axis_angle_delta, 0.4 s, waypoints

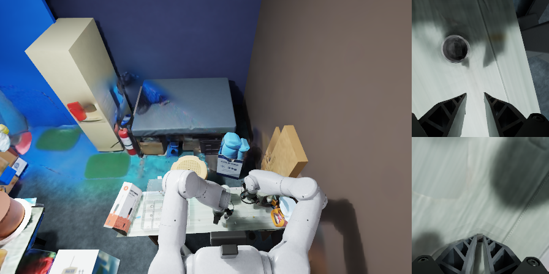R 412 -209 18, 0 0 -100, 88 48 0, 5. L 304 -4 46, 0 -1 -100, -95 31 0, 17. Camera -84 77 1257, 63 -2 -78, -4 -100 0

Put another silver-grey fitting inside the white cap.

right position: -4.9 7.5 0.7; rotation: 0.01 0.00 -1.00 26.6; gripper: 0.0
left position: -0.2 5.8 0.1; rotation: 0.02 -0.02 -1.00 10.2; gripper: 2.2
